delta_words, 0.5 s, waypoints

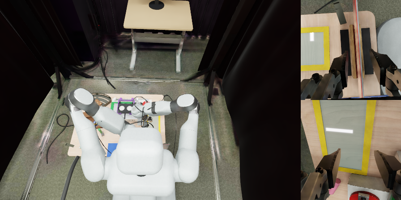R 5 1270 531, 21 96 17, -98 21 1, 49. L 21 1220 328, 42 91 0, 1 -1 -100, 29. Camera 1366, 2 86 51, 100 -2 0

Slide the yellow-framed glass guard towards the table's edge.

R right 0 tipaway 0 open 1 L left 49 up 38 away 8 tipnear 4 cw 2 tipright 14 open 1
